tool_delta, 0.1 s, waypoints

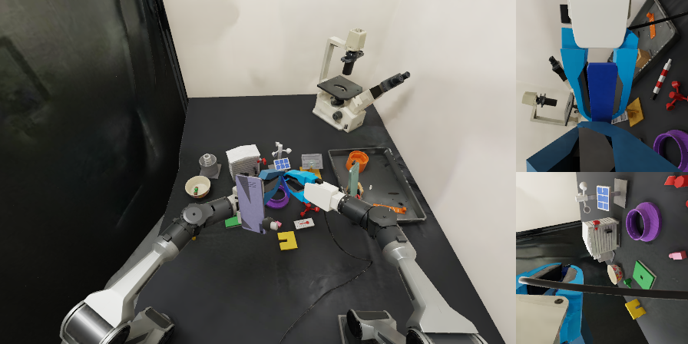R 89 605 501, -59 32 74, -1 91 -40, 12. L 68 584 452, 80 26 54, -1 91 -41, 21. Camera 858, -1 75 66, 100 1 0

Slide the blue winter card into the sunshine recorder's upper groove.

R499498499501500500491 L501500500500500501490
